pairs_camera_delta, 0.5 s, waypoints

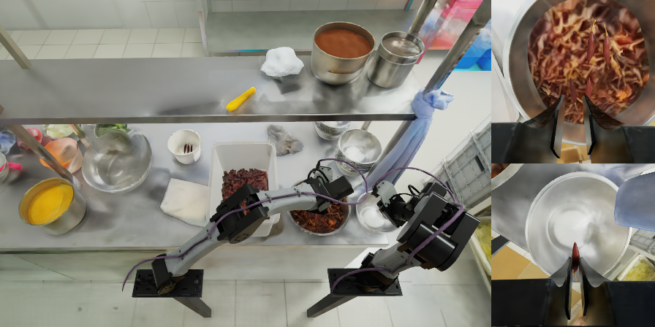R 495 180 1022, -20 3 98, 73 -66 17, 9. L 239 151 1044, 13 2 99, 97 19 -14, 23. Camera 1087, -2 -54 -84

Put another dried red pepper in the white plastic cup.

R: position x=+0 y=+0 z=+0 grip=-1 | L: position x=-4 y=+12 z=+6 rotation rx=-0.1 ry=-0.4 rz=+0.2 grip=+1
